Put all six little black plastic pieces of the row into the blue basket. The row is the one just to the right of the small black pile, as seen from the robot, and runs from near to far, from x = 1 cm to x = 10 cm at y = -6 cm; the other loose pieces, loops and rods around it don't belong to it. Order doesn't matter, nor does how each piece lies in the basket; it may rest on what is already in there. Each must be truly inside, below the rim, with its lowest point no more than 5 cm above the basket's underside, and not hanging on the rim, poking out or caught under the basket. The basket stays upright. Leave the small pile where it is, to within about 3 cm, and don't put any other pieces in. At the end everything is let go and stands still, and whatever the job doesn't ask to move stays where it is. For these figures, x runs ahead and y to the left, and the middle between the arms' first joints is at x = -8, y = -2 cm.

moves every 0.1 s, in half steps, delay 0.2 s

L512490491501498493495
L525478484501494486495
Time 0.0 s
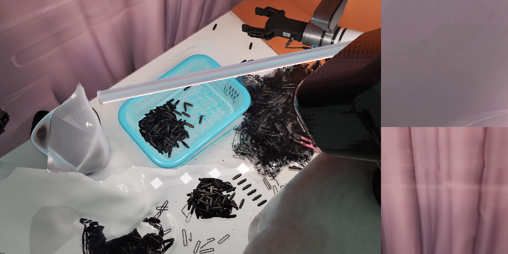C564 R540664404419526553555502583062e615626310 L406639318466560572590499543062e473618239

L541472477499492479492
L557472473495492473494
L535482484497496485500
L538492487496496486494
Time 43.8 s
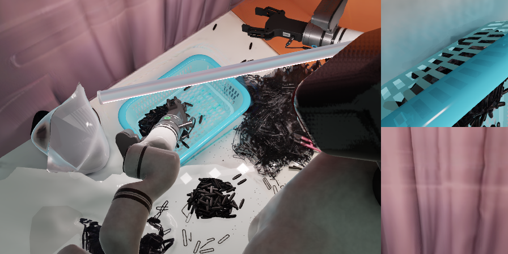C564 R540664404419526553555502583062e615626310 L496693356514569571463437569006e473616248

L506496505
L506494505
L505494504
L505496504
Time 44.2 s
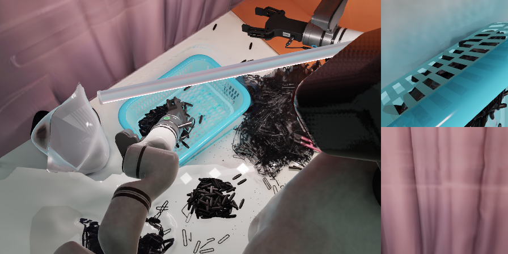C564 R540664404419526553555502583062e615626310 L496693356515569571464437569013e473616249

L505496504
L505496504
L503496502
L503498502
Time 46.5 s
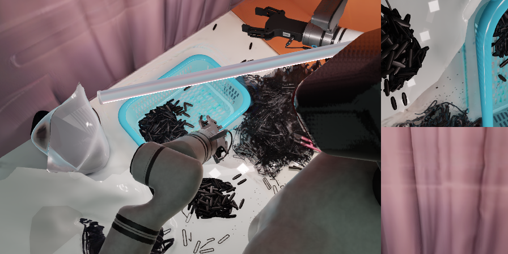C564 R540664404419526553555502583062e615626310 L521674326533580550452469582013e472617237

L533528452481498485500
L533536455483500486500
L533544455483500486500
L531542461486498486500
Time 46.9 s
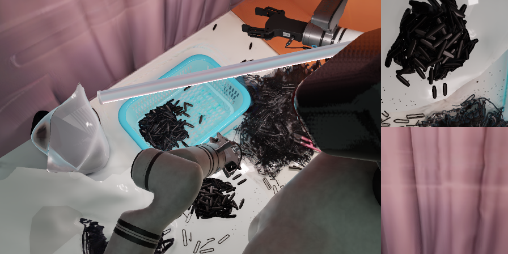C564 R540664404419526553555502583062e615626310 L527678318541581541449483584013e473618235

L524538473490498490500
L516538480492498494500
L514532486494500495500
L511524489495500493500
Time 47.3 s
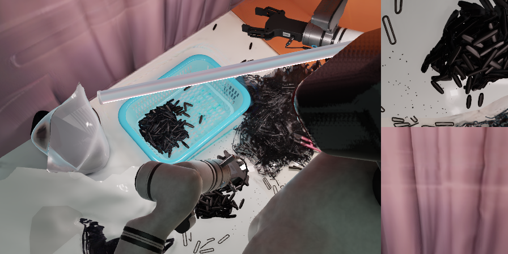C564 R540664404419526553555502583062e615626310 L533687311547582534448494585013e476620233

L508514493
L504514495
L504514495
L504514495
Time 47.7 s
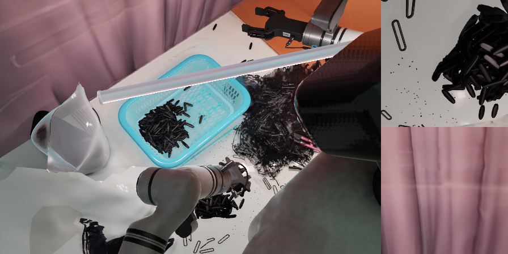C564 R540664404419526553555502583062e615626310 L534692309549581532448498585013e477621233

L504514495498498499500
L504516495
L504516495498500499500e493496505
L502510497e489494507
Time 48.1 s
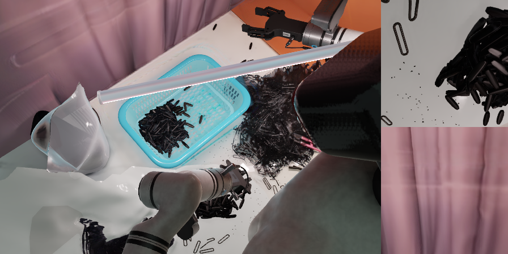C564 R540664404419526553555502583062e615626310 L535695308550581531447499585013e478621232

L496504499
L496502499
hold
hold
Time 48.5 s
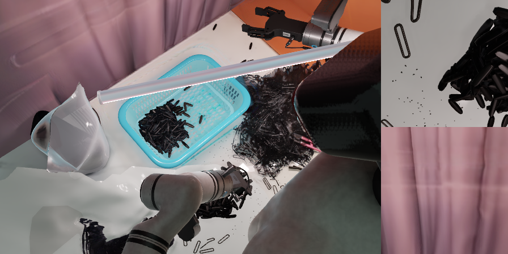C564 R540664404419526553555502583062e615626310 L536696308550581531448500585013e477621233

L497502498
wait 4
L500506500
L499510502
L502510501
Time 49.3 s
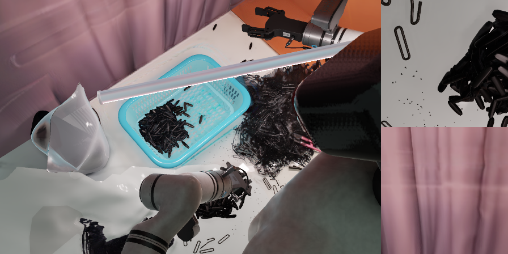C564 R540664404419526553555502583062e615626310 L535697308550581531448500585013e477621233

L504508501
L504506501
L504504501
L504504501498500499487e494496508
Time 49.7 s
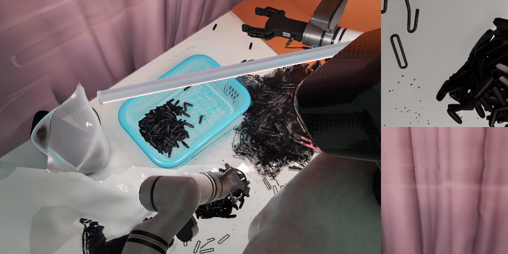C564 R540664404419526553555502583062e615626310 L535699308550581531447500585013e477621233

L503504500498500499487e491494508
hold
hold
hold
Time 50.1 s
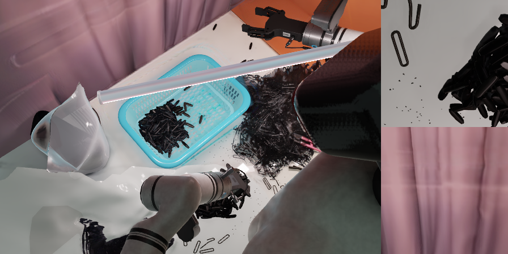C564 R540664404419526553555502583062e615626310 L536699308551581531447501585004e476620234

hold
L496478505503500502497
L494456511
L484434520507502508497
L475422529513502513496
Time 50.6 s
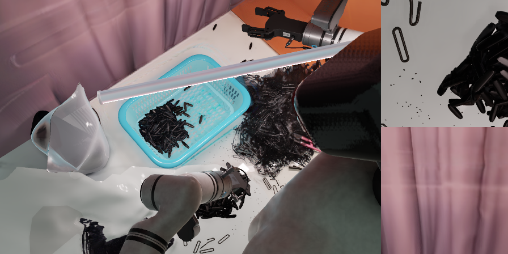C564 R540664404419526553555502583062e615626310 L535696309550581531447500585004e475620234

L461420546519502518496
L449426554524502521496
L451444556524502521496e494496511
L455464551521500519496e504502508
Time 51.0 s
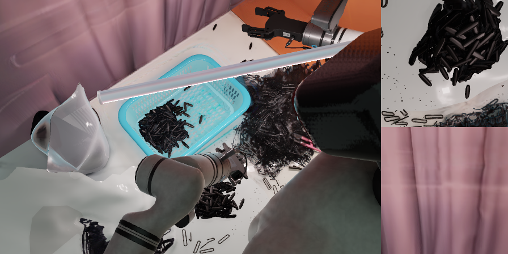C564 R540664404419526553555502583062e615626310 L528678318541581542449483584004e471617236

L467472545518500516496
L466480550518502516496
L461486556520502516496
L463490550519500515496
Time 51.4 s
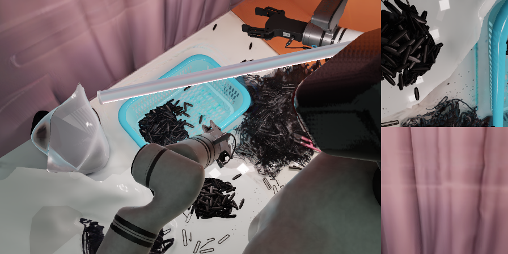C564 R540664404419526553555502583062e615626310 L519673328531580552453465581004e470616238

L464500548517500514496e516512500
L462510554519500515496e518514499
L462514554517498514496
L466526550516500512496
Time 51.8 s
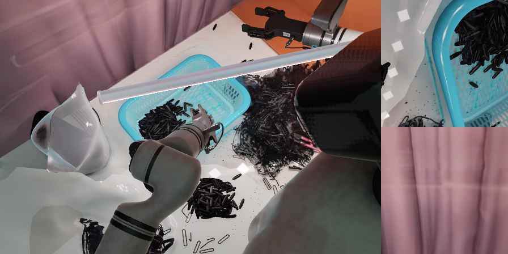C564 R540664404419526553555502583062e615626310 L510673339521575563458449575004e471617238

L468536546514502508496
L473538545512500507496
L479536537506500505496
L492534527
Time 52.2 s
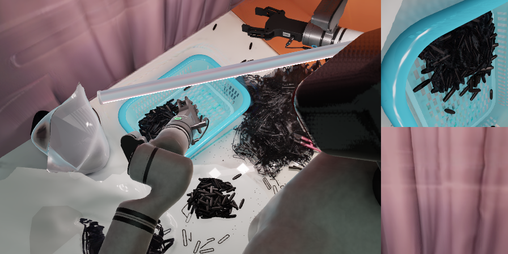C564 R540664404419526553555502583062e615626310 L502680348515570570462439570004e473618240

L493528522503500500496
L496522518
L502518514
L504514511
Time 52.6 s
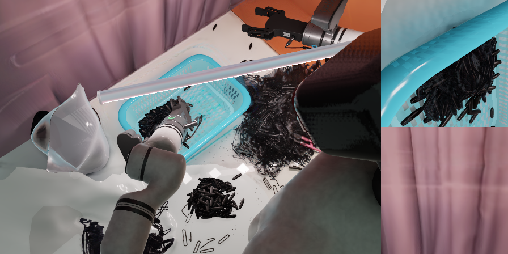C564 R540664404419526553555502583062e615626310 L499687353514569571463437569004e474618243

L504512508
L503510505
L503510505
L502512507
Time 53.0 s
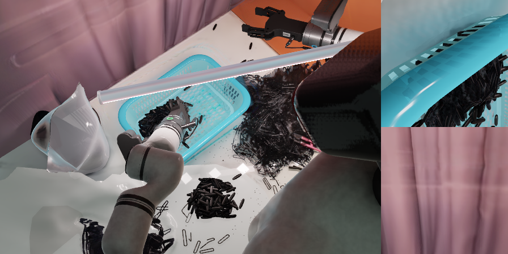C564 R540664404419526553555502583062e615626310 L498690354514569571463437569004e475618245

L505506507
L506502505503502500514
L508502503503502500509
L504504501500500500506
